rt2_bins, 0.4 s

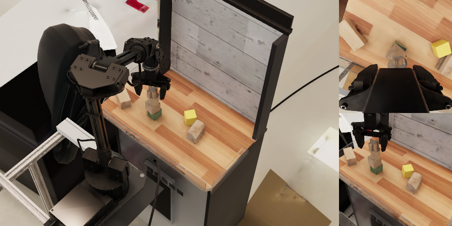R 242 81 110, -3 -1 -100, 47 -89 0, 54. Camera -377 -510 1135, 46 39 -79, 65 -76 0

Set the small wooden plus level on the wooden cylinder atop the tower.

0 128 128 158 128 130 128 1
